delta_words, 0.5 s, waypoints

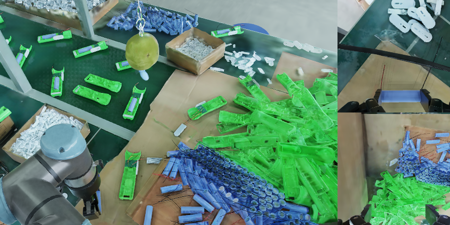R 342 356 63, 23 88 42, -90 3 43, 87. L -205 725 274, 0 100 0, -22 0 98, 65. Camera 773, 0 77 64, 100 0 0

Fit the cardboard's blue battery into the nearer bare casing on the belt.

R open 1 L left 1 up 7 away 9 tipaway 0 close 40
